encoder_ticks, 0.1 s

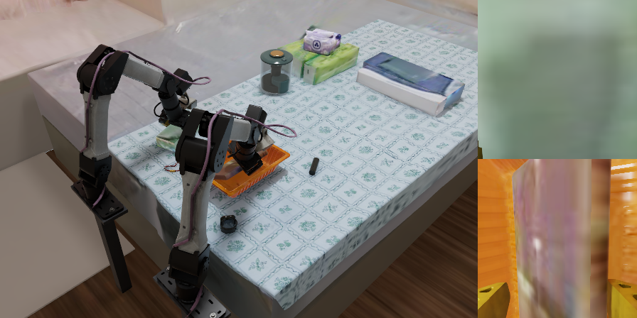R joints 26 110 74 -25 -15 31, 394 5 63, 31 43 -85, 4 -90 -44, 60. L joints 12 107 66 -33 -2 -7, 382 317 27, 28 10 -95, 33 -94 0, 72. Camera -325 -769 943, 52 57 -64, 74 -67 0
2338,3303,2892,1764,1879,2405,60,2186,3262,2803,1678,2024,1966,72

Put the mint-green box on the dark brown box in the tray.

2371,3333,2950,1669,2002,2392,68,2186,3262,2803,1678,2024,1966,31
